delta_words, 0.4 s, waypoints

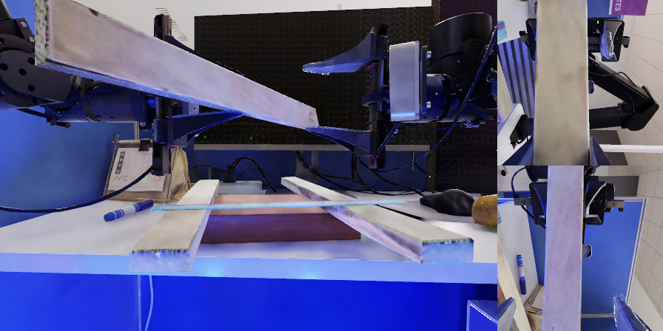R 84 -65 359, -100 1 4, -1 -100 1, 70. L -20 -62 313, 100 1 -3, 1 -100 3, 38. Camera 125, 0 5 100, 100 0 0

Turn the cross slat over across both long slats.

R left 72 down 4 away 3 tipaway 0 open 1 L up 3 near 1 tipaway 1 close 38
